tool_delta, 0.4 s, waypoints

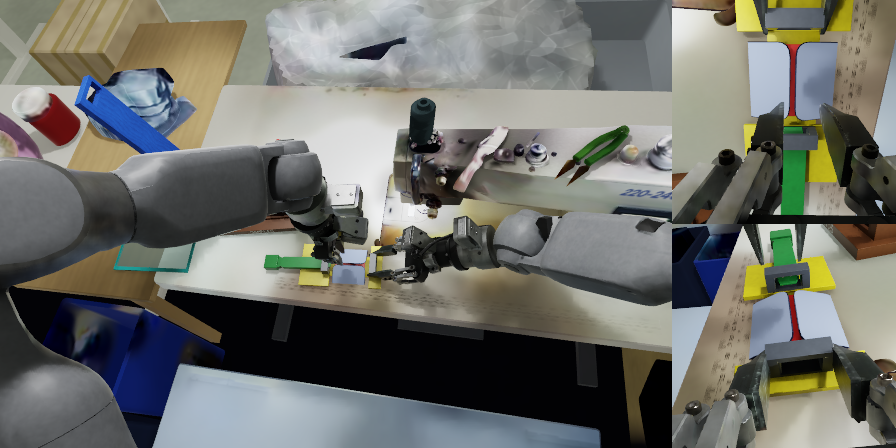R -64 851 334, -88 47 10, 11 0 99, 42. L -124 803 336, 10 99 -1, -12 0 -99, 25. Camera 870, -15 88 45, 99 16 0

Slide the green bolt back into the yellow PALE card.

R500500499499500500458 L429499503500513499513
